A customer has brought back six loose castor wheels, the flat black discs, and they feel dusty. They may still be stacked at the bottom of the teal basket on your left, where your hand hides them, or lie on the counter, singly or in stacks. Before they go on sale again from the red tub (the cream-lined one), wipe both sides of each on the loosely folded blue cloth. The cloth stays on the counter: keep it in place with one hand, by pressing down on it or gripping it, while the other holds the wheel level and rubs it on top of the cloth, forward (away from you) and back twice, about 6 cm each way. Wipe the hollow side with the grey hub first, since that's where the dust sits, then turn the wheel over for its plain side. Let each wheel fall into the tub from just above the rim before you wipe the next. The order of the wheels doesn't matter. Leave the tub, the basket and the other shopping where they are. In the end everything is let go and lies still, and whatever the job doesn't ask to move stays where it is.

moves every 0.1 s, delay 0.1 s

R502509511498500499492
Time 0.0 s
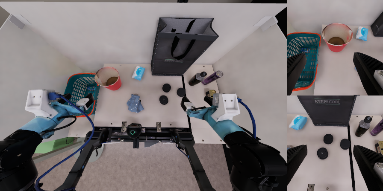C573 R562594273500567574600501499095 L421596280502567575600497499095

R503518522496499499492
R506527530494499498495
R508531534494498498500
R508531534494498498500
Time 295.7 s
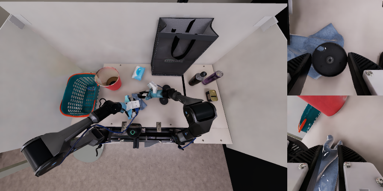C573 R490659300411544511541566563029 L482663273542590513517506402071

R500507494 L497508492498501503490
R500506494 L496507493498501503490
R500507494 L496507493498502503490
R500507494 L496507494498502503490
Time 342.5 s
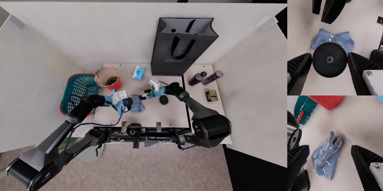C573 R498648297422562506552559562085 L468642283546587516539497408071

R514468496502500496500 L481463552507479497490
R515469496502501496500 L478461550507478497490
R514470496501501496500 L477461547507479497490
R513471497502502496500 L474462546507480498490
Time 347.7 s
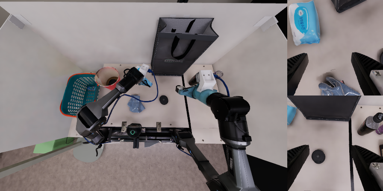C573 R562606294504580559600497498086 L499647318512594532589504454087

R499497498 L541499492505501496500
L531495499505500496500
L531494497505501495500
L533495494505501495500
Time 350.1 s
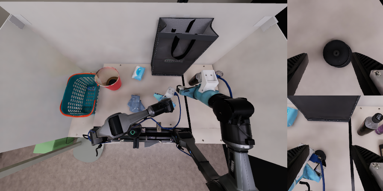C573 R562605293504580560600498497086 L538660290516591537586506449087

L511485507503500494500
L510485508503500494500
L508485508503500494500
L508485508503500494500
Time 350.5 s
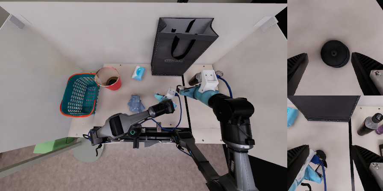C573 R562605293504580560600498497086 L539660290517591538585506448087

L507486508503500495500
L505488506502500496500
L503491504501499497500
L501495502
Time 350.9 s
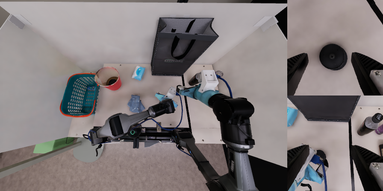C573 R562605293504580560600498497086 L541657291520590540585504448087

hold
hold
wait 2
L500513502500500501508
L500526503500500501508
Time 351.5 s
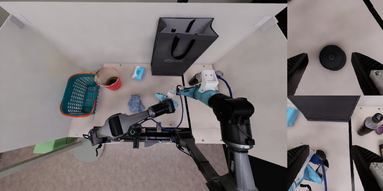C573 R562605293504580560600498497086 L541657291521589540586503449089

L499534502500500501505
L498539501
L498535500
L498529500
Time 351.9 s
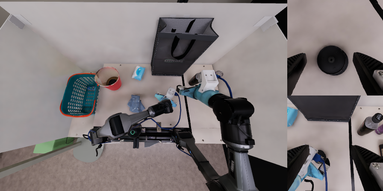C573 R562605293504580560600498497086 L541665292522589541586503449093

L498521499
L498516499
L498513499
L498511499
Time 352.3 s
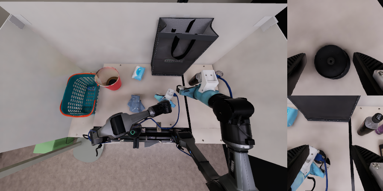C573 R562605293504580560600498497086 L542668292522589541586502449093

L497511499
L497510498
L497510498
L497510498
L497509498500501502461
L498506499500501501461
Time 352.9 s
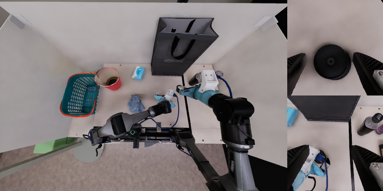C573 R562605293504580560600498497086 L541670292521589540586503449080

L499503500500500500475
L498502499500500501485
L498502499500500501485
L498502499500500501485
R498499500501500502508 L498502500
R495498500501499504508 L498501500
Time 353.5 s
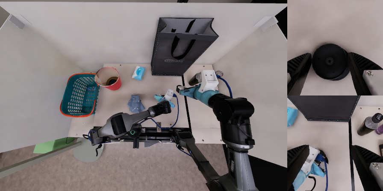C573 R562605293503580560600498497089 L541670292522589541586503448072

R491496500503498506505 L498501500
R488495501504497507500
R486494501505497508500 L499496499
R484493502505497509500 L499491500
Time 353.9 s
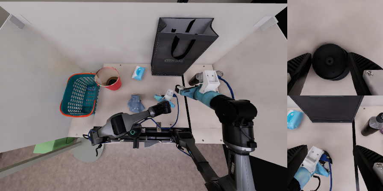C573 R559604293496578562600506498093 L541670292522589541586503448072

R482491502505496510500 L499479500
R480490502505496511500 L500467500
R480488502506495512500 L503454500
R480487502506496511500 L507445500500501496490
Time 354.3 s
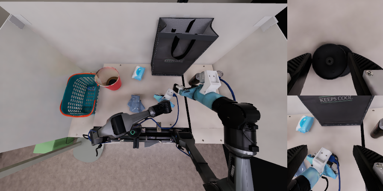C573 R553601293485574566598519502093 L539666292517590540586507449072

R484490502505496508500 L507450500500501496490
R483487502505496509500 L504452496496500492490
R482484503505496511500 L502453493493499488490
R478481502506495513500 L500454489488499484490
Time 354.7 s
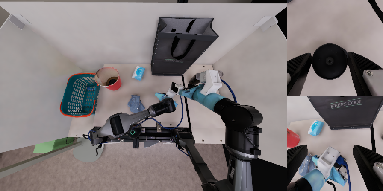C573 R548597293474568568595530507093 L540654291519591537586502449072

R476477501507494514500 L499452488485498480490
R474476498508493514500 L497454487483498479490
R473477496508493514500 L499455487483498478490
R472478494508492514500 L500455486483498477490
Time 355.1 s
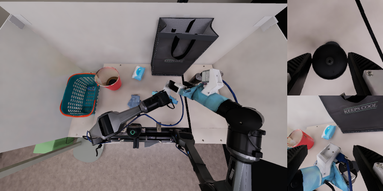C573 R540590293459558571589544515093 L537643287533592521587479456072

R471480493507492514500 L500454486484497476490
R472479493507492515500 L500452487485497476490
R473479492507492515500 L501451489486496476490
R474478492507493515500 L499449490487496475490
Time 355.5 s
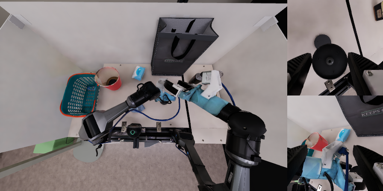C573 R531584290444545570578556526093 L534633283551586506583454467072

R476477491507493515500 L497448491487495475490
R479477492507494514500 L495446493488495475490
R480476492507494514500 L494444494488494475490
R484476493507494513500 L492443496489493476490
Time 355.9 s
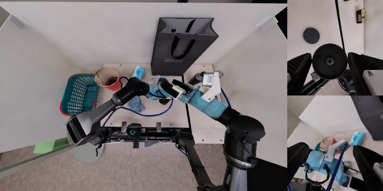C573 R525577288434530569567566535093 L531620280568574496572433483072

R486476494507495513500 L489441497490493476490
R489477495507495512500 L487440498491492476490
R493479496507496512500 L485440500492492476490
R496486498505498508500 L491452501495494481490
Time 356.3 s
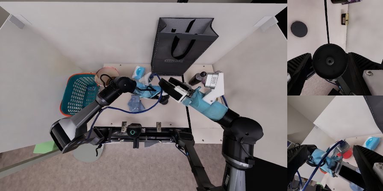C573 R521570286428515567555572543093 L526606279582557494558418500072

R498487498505498507500 L489452502495493481490
R499487497505498508500 L485451503494492480490
R499489498504498506500 L487456502496494483490
R498489496504498507500 L485451505496493481490
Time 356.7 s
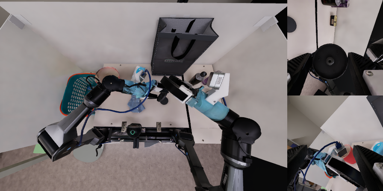C573 R521566286426505567548574547093 L522596280590544497544411512072

R499489495504497507500 L483449505495492479490
R499492496503498505500 L487457503496493482490
R499493495504498505500 L487454505496492481490
R498494494504498505500 L488453507497492481490
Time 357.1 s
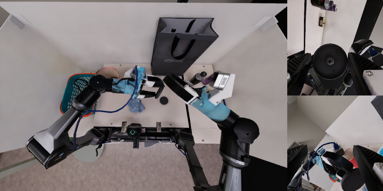C573 R521563285426498567543575550093 L517586282596529502528406522072

R499496494503498504500 L490457506497493483490
R498497495502498504500 L491459507498493483490
R498498495502498503500 L492462506498493484490
R497499495502498502500 L493465506499494485490
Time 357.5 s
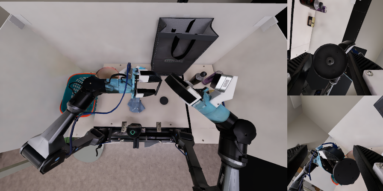C573 R521561285426493567539576552093 L515578284599515507512405529072

R497499495502498502500 L494467506500495487490
R497500496 L495471504501496490490
R498501497 L496473503501496491490
R498501497 L496474502501496491490
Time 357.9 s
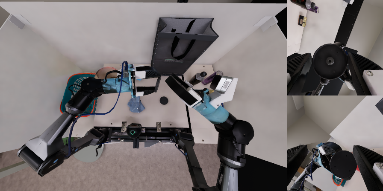C573 R521561284426490567538576553093 L514573286599508511504405532072

R498501498 L497474503501496490490
R497501498 L497474503501496490490
R498501498 L496474503501497490490
R498501498 L496477501501498492490
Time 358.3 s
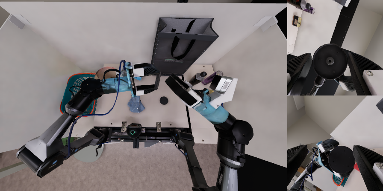C573 R521561284426490566538575554093 L513571289599502516496406535072

R498501498 L497479499502498494490
R499500499 L498482497503499495490
L498483498503499496490
L497483498503499496490
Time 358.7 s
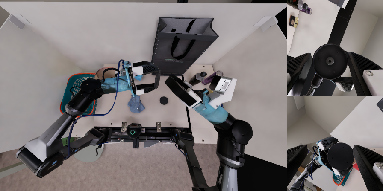C573 R521561283425490566537576554093 L513570289599500517494406535072

L498482498503499496490
L498484498502499496490
L499488498502500497490
L500493499
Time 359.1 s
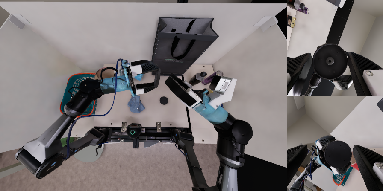C573 R521561283425490566537576554093 L512566289598497518491406534072

L500496499
hold
hold
hold
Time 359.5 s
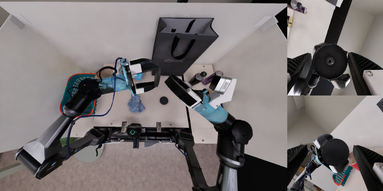C573 R521561283425490566537576554093 L512565289598496518490406533072

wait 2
R498507507494498503500 L501502501499503501490
R497513512489497505500 L501503503499506501490
R497514513488497506500 L501504504499506501490
R494513513490499505500 L500507505498503501490
R491510511494500503500 L500507504
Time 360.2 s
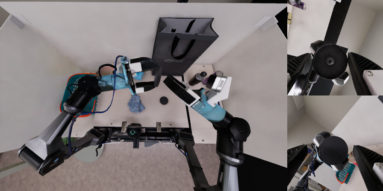C573 R518563284423492563532581550093 L512564288599495512492406533072

R491507511496501501500 L501506502
R493507511497502501500 L501505502
R497506511498502500500 L501505503
R498506510498502500500 L501505502
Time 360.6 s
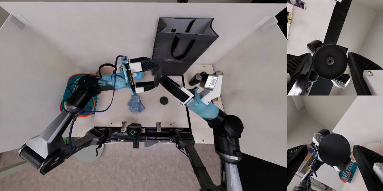C573 R515564285422492562530582549093 L512565289599495512492406534072

R497506510 L500504502
R496506510 L500503501
R496507509
R496506508
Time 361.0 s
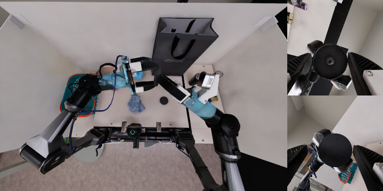C573 R513564286423492563530582548093 L512565289599496512492406534072

R499506508
R500505507
R501505507
R501505507
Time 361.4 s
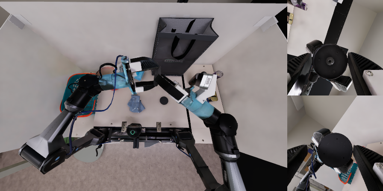C573 R513565286423492563530582548093 L512565289599496512492406534072

R501505506
R501504505
R501503504
R501502502
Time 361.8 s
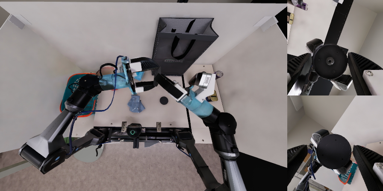C573 R513565287423492564531583547093 L512566289599496512492406534072

hold
hold
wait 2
R500501502500500500493
R500503504500500500493
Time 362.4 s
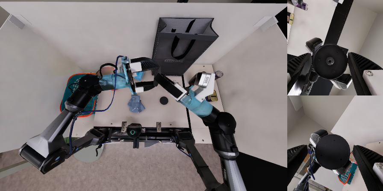C573 R513566288423493564531583547091 L512566289599496512492406534072

R500503503500500500495
R500502502
R500500501500501500468
R500500501500501500468
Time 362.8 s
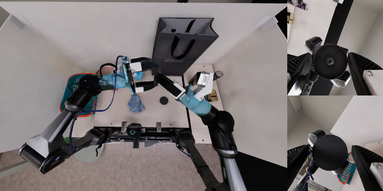C573 R513567289423493564531583546075 L512566290599496512492406534072

R500500501500500500481
R501500501500500500482
R501500500500500500482
R501499500500500500482
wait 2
L500499500501501500515
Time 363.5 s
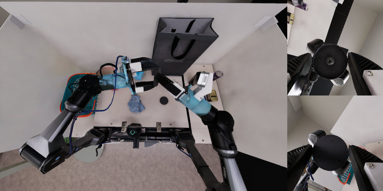C573 R513567289423493564531583546074 L512566290599496512492406535072

L500499500501501500515
L500499500501500500512
hold
R498499498
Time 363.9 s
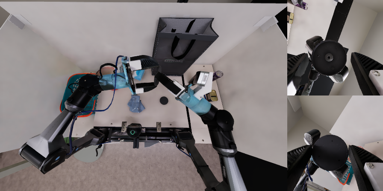C573 R513568290424494565531584545074 L512566289599496512492406534085

R498499498
R498499498
R502498498 L496501502
R506498497 L493502503
R510497496 L490502503
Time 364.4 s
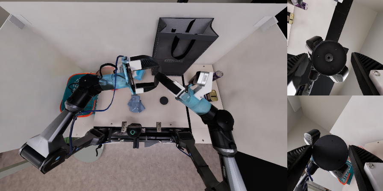C573 R514568290424494564531584545074 L512566289599496512492406534085

R513496495 L488503502
R515494493 L491503500
R515493491 L493502498
R510495490502499497490 L494509497501502504509
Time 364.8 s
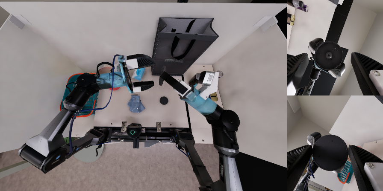C573 R519567289424494565531585544074 L509566291599496512492406534085

R505499489502498495490 L493516496502502508509
R498505489502497493490 L490527496504503513505
R495509489502496491490 L489534496506504517500
R491513490502496490490 L487540496506504520500
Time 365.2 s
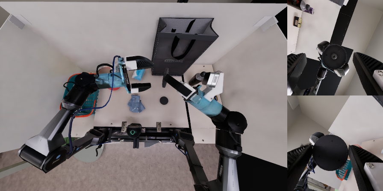C573 R520569287422499562534583545074 L507573291599507510504405529094

R489515490502495488490 L486544497507504522500
R491511493502497491490 L489533498504503516500
R490512492503496490490 L488534499504503516500
R488515493503496489490 L487537500504504517500
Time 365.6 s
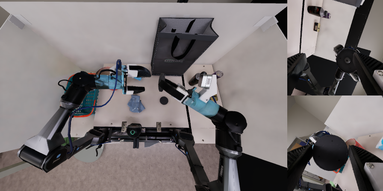C573 R517574285419507558540579546074 L503585289596526507524406522094

R489513493503496490490 L488533500504503515500
R490515495503496490490 L486536501504503516500
R490517496503496489490 L485539502505504518500
R491516498503497490490 L486537501504504516500
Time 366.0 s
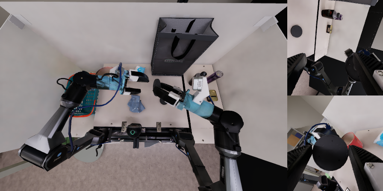C573 R513579282417516553546573550074 L499597289590542505541410516094

R491519498502497489490 L484540502504504517500
R491521498502496489490 L482541502504504518500
R492519499502497490490 L483539502503503516500
R491521499503496489490 L482542502503504517500
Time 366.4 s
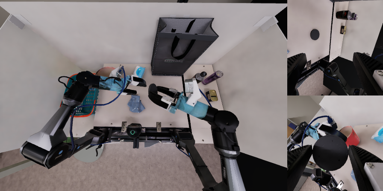C573 R509585279416525548551567554074 L494609290581558503557419508094

R490523499503496488490 L481544502503504518500
R492522500502496489490 L483540502503504517500
R492524499502496489490 L483542501503504517500
R491526499503495488490 L482543503504505518500
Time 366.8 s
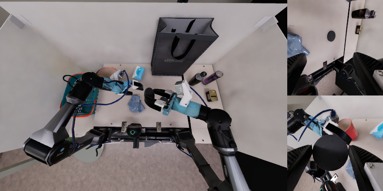C573 R506592278416535542555561558074 L488621290570571502571430502094

R492524500503496489490 L484539503504504516500
R492526499503495488490 L483540504504504517500
R492528498503494488490 L483542505504505518500
R493525499503495489490 L485536504504504516500
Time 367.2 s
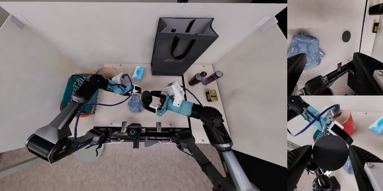C573 R503599277418545537557552563074 L483633291556583501583444495094

R493527499503494489490 L485538505504504516500
R492530498503494487490 L485541505504505516500
R494525499503495490490 L489534504503503513500
R494528499504495489490 L491536504503503512500
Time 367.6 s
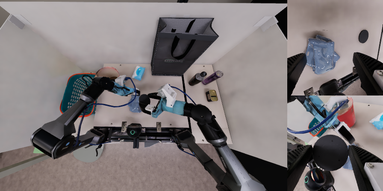C573 R500608275422554530557544569074 L478645292542591502590459488094

R493530498504494488490 L494538505503503511500
R491535497505492485490 L500541505502502508500
R491537496505491485490 L506541505501500505500
R492538497505491485490 L509535504
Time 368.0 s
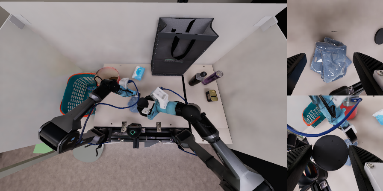C573 R497617273428564525556533576074 L478657293534594502593467484094

R493537497505491485490 L509530503
R493536497505491486490 L506522502
R493535496505491486490 L505516501
R494534496506491487490 L504510500
